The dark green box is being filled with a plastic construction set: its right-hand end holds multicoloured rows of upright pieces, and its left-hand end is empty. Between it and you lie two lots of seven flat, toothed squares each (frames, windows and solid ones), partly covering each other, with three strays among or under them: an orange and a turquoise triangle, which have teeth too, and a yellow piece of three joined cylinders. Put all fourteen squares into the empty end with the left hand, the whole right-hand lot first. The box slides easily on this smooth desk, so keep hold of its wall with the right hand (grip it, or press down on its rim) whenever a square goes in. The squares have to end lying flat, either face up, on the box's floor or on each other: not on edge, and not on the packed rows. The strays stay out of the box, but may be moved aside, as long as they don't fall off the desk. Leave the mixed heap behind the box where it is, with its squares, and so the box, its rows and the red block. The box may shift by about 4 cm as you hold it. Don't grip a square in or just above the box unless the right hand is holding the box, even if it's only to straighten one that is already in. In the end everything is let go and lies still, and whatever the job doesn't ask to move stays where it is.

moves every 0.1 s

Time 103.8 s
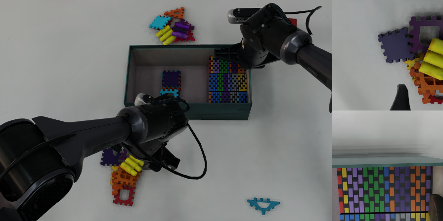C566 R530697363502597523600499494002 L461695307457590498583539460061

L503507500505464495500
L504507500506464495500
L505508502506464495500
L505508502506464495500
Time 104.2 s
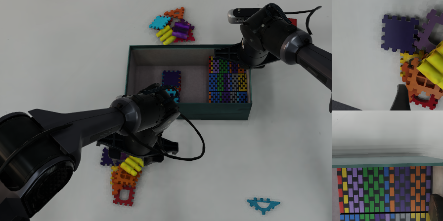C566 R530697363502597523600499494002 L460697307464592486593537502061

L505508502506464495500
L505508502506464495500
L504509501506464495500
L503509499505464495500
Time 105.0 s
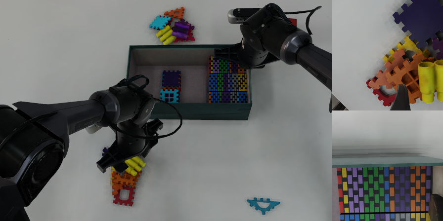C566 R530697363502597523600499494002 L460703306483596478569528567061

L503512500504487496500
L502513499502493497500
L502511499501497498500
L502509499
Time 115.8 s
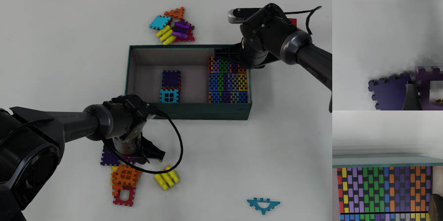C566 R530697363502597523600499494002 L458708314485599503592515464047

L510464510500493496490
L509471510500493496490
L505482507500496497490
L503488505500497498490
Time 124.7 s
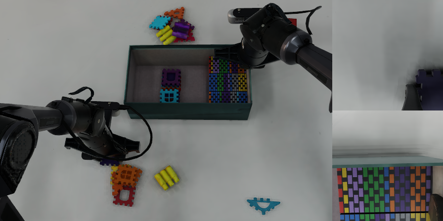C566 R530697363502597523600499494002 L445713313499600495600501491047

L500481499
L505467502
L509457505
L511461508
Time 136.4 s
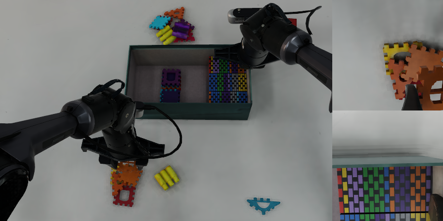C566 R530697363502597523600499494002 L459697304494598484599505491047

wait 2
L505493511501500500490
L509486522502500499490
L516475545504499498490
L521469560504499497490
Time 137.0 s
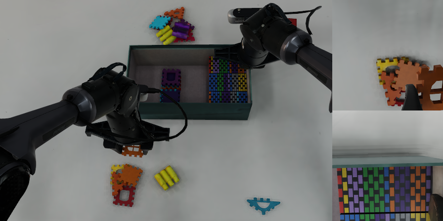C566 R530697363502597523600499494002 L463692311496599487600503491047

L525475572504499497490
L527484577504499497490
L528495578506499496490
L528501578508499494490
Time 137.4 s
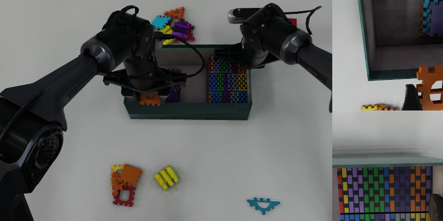C566 R530697363502597523600499494002 L473684337501600495600499492047

L526506570509499494490
L523509562508499494490
L517525541502499497490
L512541525497499499490
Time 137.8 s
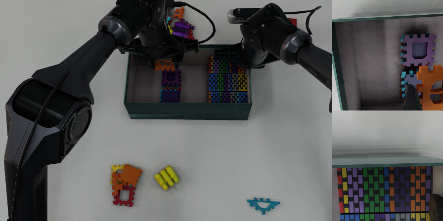C566 R530697363502597523600499494002 L481687360507600506600494492047

L506552509494499501490
L504555502493499502490
L503543500496499501490
L504531502
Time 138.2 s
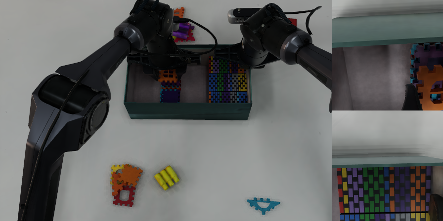C566 R530697363502597523600499494002 L481702360503600498600497493047

L504519503
L502513502
L501511499499499499514
L501510498499499499511
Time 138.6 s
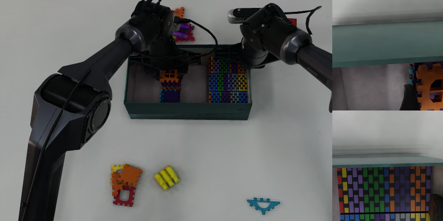C566 R530697363502597523600499494002 L482703361504600500600496493053

L501510498499500499507
L501510498
L501509498
L501508498
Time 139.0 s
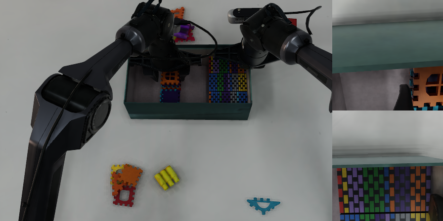C566 R530697363502597523600499494002 L482705361504600500600496493057

L501505499
L501503499
L500501500
hold
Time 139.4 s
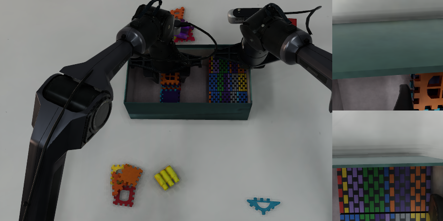C566 R530697363502597523600499494002 L482706361505600499600495493057

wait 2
L500487500500500501500
L500475499
L499456498504499502500
L498440498508499501500
L493443486507498502500
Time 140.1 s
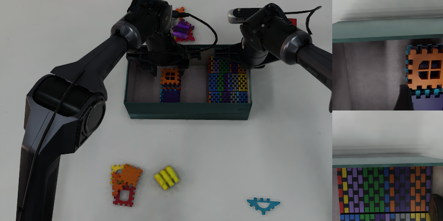C566 R530697363502597523600499494002 L482694361505600503600495494057

L488457471502498503500
L479479448494497506500
L472491433489496508500
L467497423487495509505
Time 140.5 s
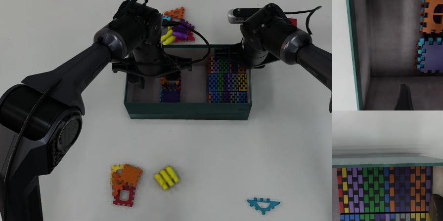C566 R530697363502597523600499494002 L475688345500600497600500498058

L466497420487494509505
L466498420488494508500
L466500421488494508500
L469503426490495507500
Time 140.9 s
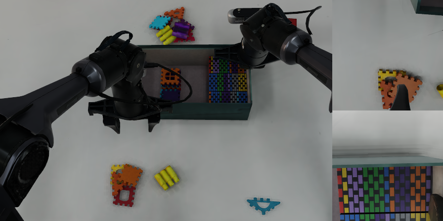C566 R530697363502597523600499494002 L462688318491598482599510503061

L472506432492495506500
L479514449495496504500
L486521464498497502500
L494520481
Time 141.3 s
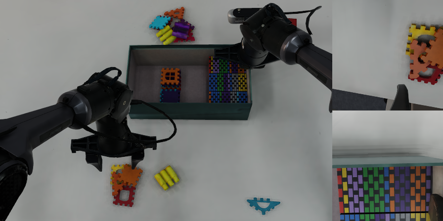C566 R530697363502597523600499494002 L454693302487596474599516506061

L499516491
L501508497
L501504498
L501502498
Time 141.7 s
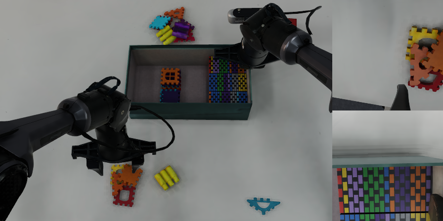C566 R530697363502597523600499494002 L454696301488596476599514507061

L501501497
L500501497
L500500497
L500500497
hold
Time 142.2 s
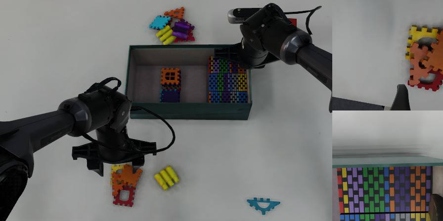C566 R530697363502597523600499494002 L454696301488596476599514507061

hold
hold
hold
L503504501500508499500
L506509502500515497500
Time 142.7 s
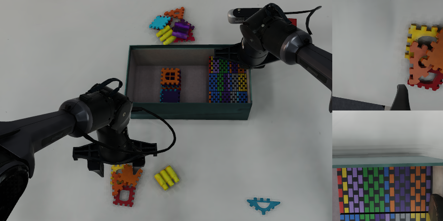C566 R530697363502597523600499494002 L454697300487596476599514504061

L509515504500526494500
L512518506500533492500
L511522505500531493500
L509525503501526494500
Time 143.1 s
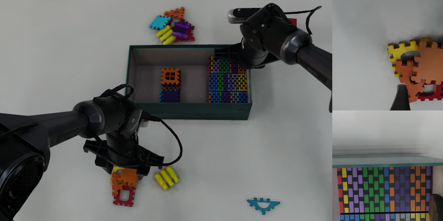C566 R530697363502597523600499494002 L457702301487597478597508477061

L504524502501516496500
L501521501501508498500
L500515501501504499500
L500510501
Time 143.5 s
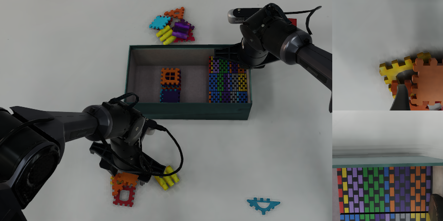C566 R530697363502597523600499494002 L458709300487597480594505465061

L500507501
L500505501
L500504502
L500502502
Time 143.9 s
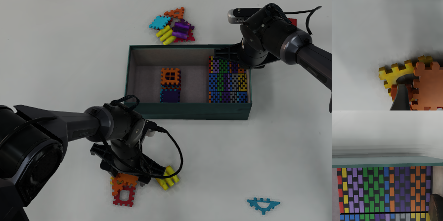C566 R530697363502597523600499494002 L458710300487597480594505465061

L500501502
L500501502
L500501502
hold
hold
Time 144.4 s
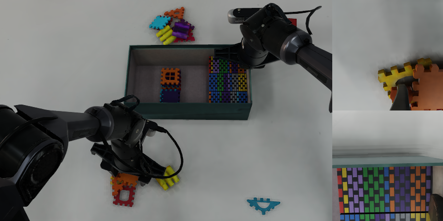C566 R530697363502597523600499494002 L458711300488597480593505464061

hold
hold
L500500500500500500473
L500500500500500500473
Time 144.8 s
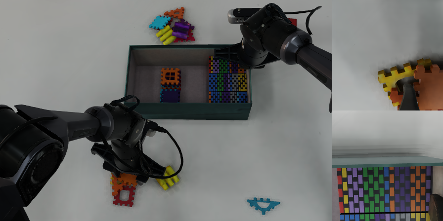C566 R530697363502597523600499494002 L458711301488597480593504464051

L500500500500500500484
L500500500500500500489
L500500500500500500489
L500500500500500500489
L500492501
L501483501
L503471505502497499490
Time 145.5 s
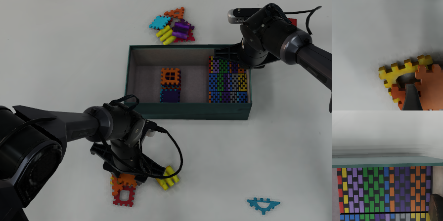C566 R530697363502597523600499494002 L458710300487597480593505464047

L506461510504494498490
L508464513505493498490
L507471511505493498490
L504482507504495499490
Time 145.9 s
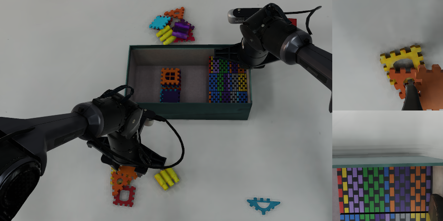C566 R530697363502597523600499494002 L459700303490598483595504469047

L503489505502497499490
L503492504
L503493504
L503493504
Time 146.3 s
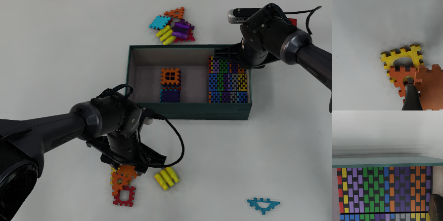C566 R530697363502597523600499494002 L460700303490598484595505470047

L503493504
L502494503
L501496502
hold
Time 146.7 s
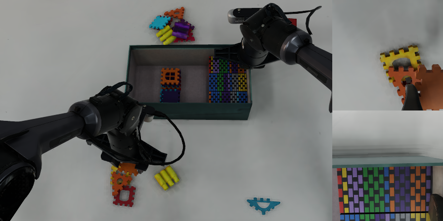C566 R530697363502597523600499494002 L460698304491598484595504470047

hold
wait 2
L504494509501498499490
L508488519502497499490
L517476537504494498490
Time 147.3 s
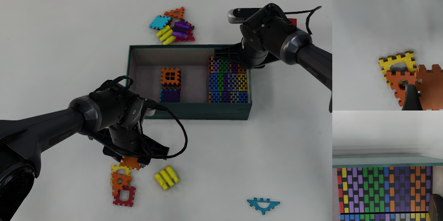C566 R530697363502597523600499494002 L462696306492599486596504471047

L523468550505492498490
L527471561505490498490
L528479566505490499490
L527491566505490499490
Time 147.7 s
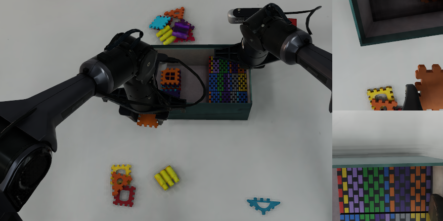C566 R530697363502597523600499494002 L473684329498600494599501483047

L526499563506490498490
L520509552504492499490
L516515542503493499490
L509533524501496501490
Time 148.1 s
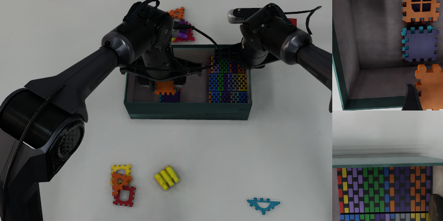C566 R530697363502597523600499494002 L481686345501600500600499492047

L504547511
L501553502
L500552501
L499541500
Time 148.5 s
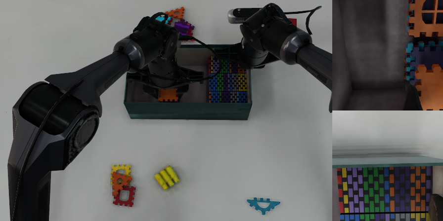C566 R530697363502597523600499494002 L482698346500600499600500494047

L499531500
L500520500
L499515500
L499512499499500501514
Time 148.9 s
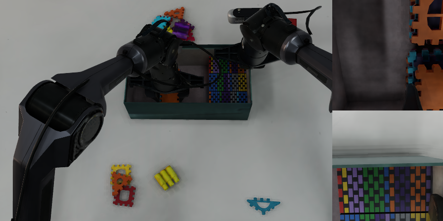C566 R530697363502597523600499494002 L482704347500600499600500494048

L498510498499500501511
L498509498499501501507
L498508499
L498508499
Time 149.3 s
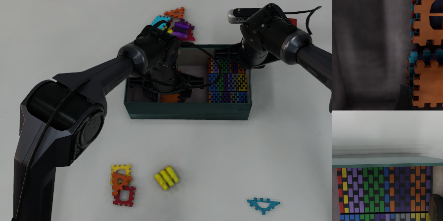C566 R530697363502597523600499494002 L482705346499600499600500494057

L499507499
L499505500
L499503500
hold
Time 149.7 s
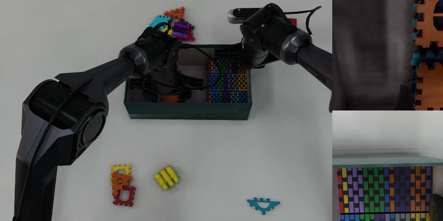C566 R530697363502597523600499494002 L482706346499600499600501494057

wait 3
L500487499
L500475499
L499456498
L499438498
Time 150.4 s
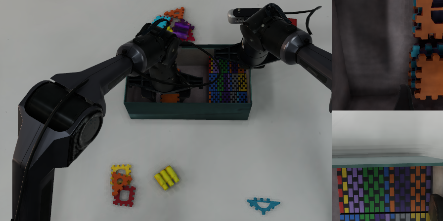C566 R530697363502597523600499494002 L481700346498600498600501493057

L493442487500498500500
L486454474498497501500
L474475451494495503505
L465490434491493505505
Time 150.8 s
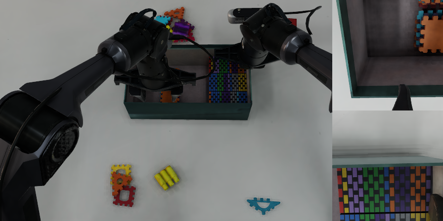C566 R530697363502597523600499494002 L477688340498600497600502495058

L460497424490492506500
L461499424491491506500
L464501429492491505500
L468503435493492504500
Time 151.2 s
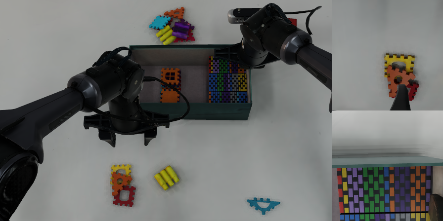C566 R530697363502597523600499494002 L460688311489598482599512503061

L477511450496494503500
L484519463498496501500
L493519480500497500500
L499515491
